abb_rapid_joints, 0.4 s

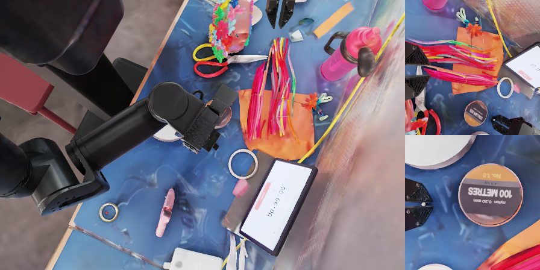R joints -7 -14 60 -97 67 68 75, 239 -57 14, 0 1 -100, 99 -16 0, 5. L joints 33 42 18 -126 -5 30 -66, 294 291 185, 24 -51 -82, -90 -43 0, 14. Camera 296 -177 875, -8 16 -98, 91 42 0
T_ROB_R: MoveAbsJ [-6.7,-14.2,60.2,-97.5,67.3,67.8,75.5], vmax, fine, tool0;
T_ROB_R: g_MoveTo 4.6;
T_ROB_L: MoveAbsJ [32.8,41.5,17.8,-126.0,-5.3,29.5,-65.9], vmax, fine, tool0;
T_ROB_L: g_MoveTo 14.1;

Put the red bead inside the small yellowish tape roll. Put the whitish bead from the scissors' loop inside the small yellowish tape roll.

T_ROB_R: MoveAbsJ [-3.6,-22.4,60.4,-108.5,69.9,70.6,79.7], vmax, fine, tool0;
T_ROB_R: g_MoveTo 2.4;
T_ROB_L: g_MoveTo 15.0;
